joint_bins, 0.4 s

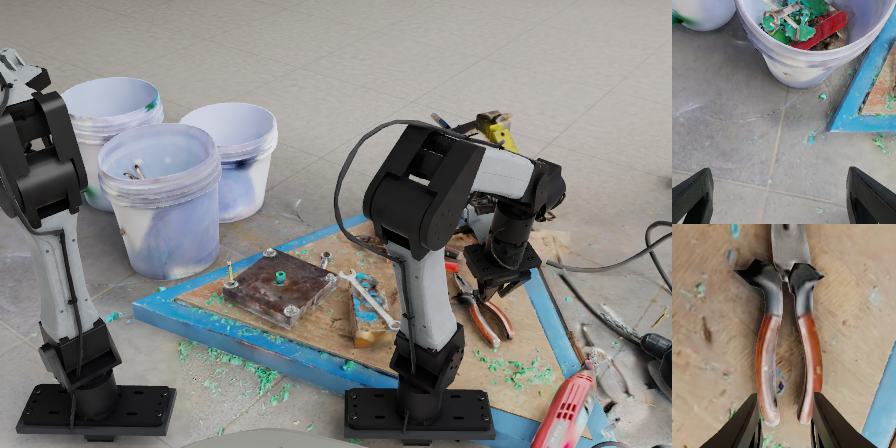R joints -41 75 46 -54 -9 -59, 190 -357 75, 21 4 -98, 33 -94 3, 28. L joints 44 87 102 -92 32 65, 261 359 292, 50 -24 -83, -42 -91 1, 73. Camera -747 -125 835, 83 1 -56, 2 -100 0

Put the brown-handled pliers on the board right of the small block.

128 126 139 115 129 127 75 128 128 128 128 128 128 192
